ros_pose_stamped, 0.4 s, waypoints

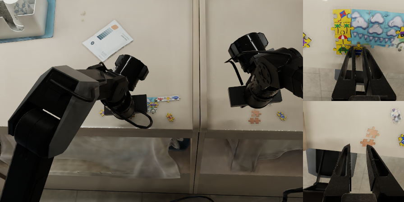R 404 -148 72, 20 3 -98, 14 -99 0, 18. L 397 147 17, 20 2 -98, 11 -99 1, 8. Camera 18 -7 862, 44 11 -89, 7 -99 -8
right_pose: {position: {x: 0.4042, y: -0.1476, z: 0.0717}, orientation: {x: -0.993, y: -0.071, z: -0.099, w: 0.006}}
right_gripper: {position: 0.0183}
left_pose: {position: {x: 0.3966, y: 0.1474, z: 0.0165}, orientation: {x: -0.994, y: -0.054, z: -0.099, w: 0.002}}
left_gripper: {position: 0.0084}

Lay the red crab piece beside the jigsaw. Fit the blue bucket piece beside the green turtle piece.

right_pose: {position: {x: 0.4042, y: -0.1476, z: 0.0718}, orientation: {x: -0.992, y: -0.073, z: -0.100, w: 0.007}}
right_gripper: {position: 0.0179}
left_pose: {position: {x: 0.3846, y: 0.1466, z: 0.0305}, orientation: {x: -0.994, y: -0.054, z: -0.096, w: 0.003}}
left_gripper: {position: 0.0344}
